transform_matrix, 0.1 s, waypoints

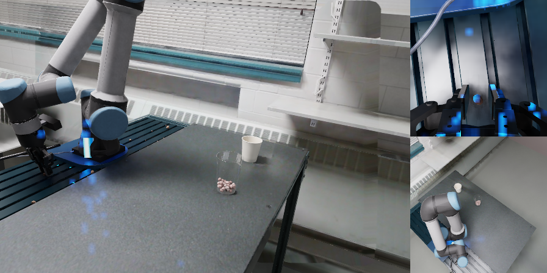R -28 -214 22, 3 26 -97, 99 -13 0, 23. Camera 820 -839 532, -39 85 -35, 89 45 9
matrix: 0.126 0.992 0.030 -0.028 0.957 -0.130 0.260 -0.214 0.261 -0.004 -0.965 0.022; gripper: 0.023

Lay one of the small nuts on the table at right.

matrix: 0.111 0.993 0.026 -0.028 0.959 -0.114 0.258 -0.214 0.259 -0.004 -0.966 0.022; gripper: 0.000
